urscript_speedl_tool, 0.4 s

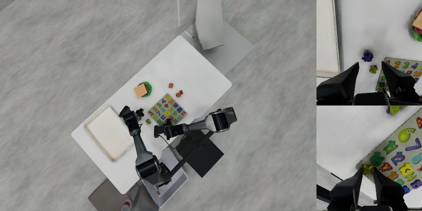R 67 914 -63, 1 100 0, 2 0 100, 25. L -146 862 14, 1 100 1, 57 -1 82, 59. Camera 943, 0 99 12, 100 0 0

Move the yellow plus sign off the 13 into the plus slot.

speedl(in_tool([0.002, -0.004, 0.005, 0.00, 0.00, 0.02]), a=5) # right
rq_move(202) # right
speedl(in_tool([0.002, -0.001, 0.011, 0.01, 0.01, 0.00]), a=5) # left
rq_move(116) # left
